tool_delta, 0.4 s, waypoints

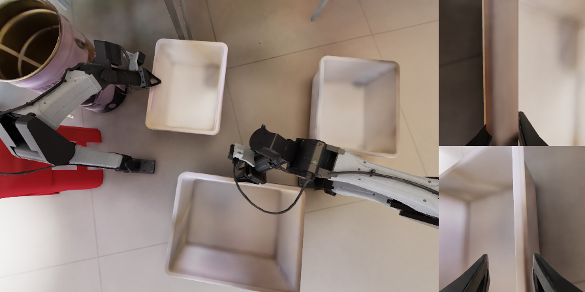R 44 499 -42, -64 66 -39, 11 58 80, 39. L -309 593 361, 52 79 33, 85 -52 -9, 16. Camera 715, -4 99 11, 100 4 0

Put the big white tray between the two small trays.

R480513529499492500501 L500500500500500501484
